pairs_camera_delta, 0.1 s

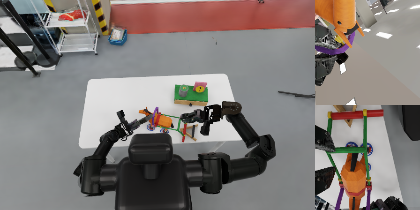R 162 97 1225, -69 21 69, -69 -47 -55, 30. L -35 73 1159, 85 -42 -31, -25 19 -95, 13. Camera 1280, 0 -47 -88

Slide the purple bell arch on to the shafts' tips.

R: position x=+2 y=+6 z=+1 rotation rx=+0.5 ry=-0.5 rz=+0.2 grip=+1 | L: position x=+0 y=+0 z=+0 rotation rx=+0.0 ry=+0.0 rz=+0.2 grip=-13
